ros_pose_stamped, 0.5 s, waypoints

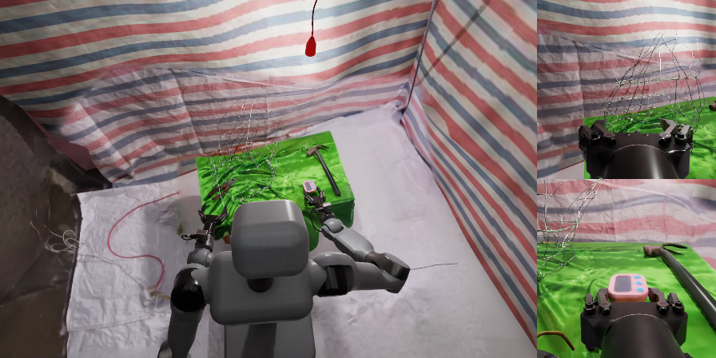R 539 -280 37, 91 20 -37, 21 -98 0, 63. L 416 196 222, 95 -16 -27, -17 -99 0, 88. Camera -135 -31 1480, 46 -2 -89, -8 -100 -2
right_pose: {position: {x: 0.5394, y: -0.2804, z: 0.0374}, orientation: {x: -0.821, y: -0.089, z: -0.560, w: 0.061}}
right_gripper: {position: 0.0626}
left_pose: {position: {x: 0.4158, y: 0.1956, z: 0.2221}, orientation: {x: 0.794, y: -0.068, z: 0.602, w: 0.051}}
left_gripper: {position: 0.0878}

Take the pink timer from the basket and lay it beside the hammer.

right_pose: {position: {x: 0.5548, y: -0.3180, z: 0.0331}, orientation: {x: -0.818, y: -0.090, z: -0.565, w: 0.064}}
right_gripper: {position: 0.0218}
